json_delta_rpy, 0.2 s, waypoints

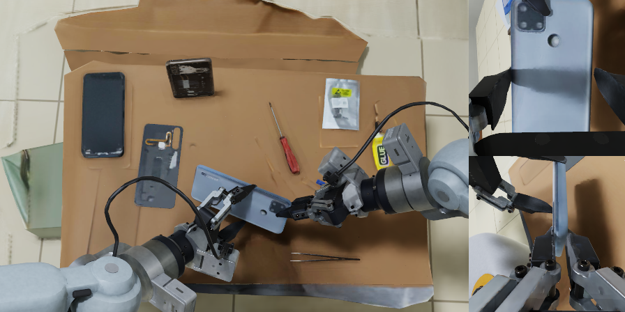R 368 -72 113, 1 82 -57, 71 -40 -57, 9. L 386 -18 102, 51 -69 -52, -54 21 -82, 74. Camera 121 22 1224, 30 -2 -95, -7 -100 0

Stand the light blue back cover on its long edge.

{"right": {"position": {"x": -0.2, "y": -0.1, "z": 0.0}, "rotation": {"roll": 0.1, "pitch": 0.0, "yaw": 0.0}, "grip": 0.00}, "left": {"position": {"x": -0.2, "y": -0.1, "z": 0.0}, "grip": 0.66}}
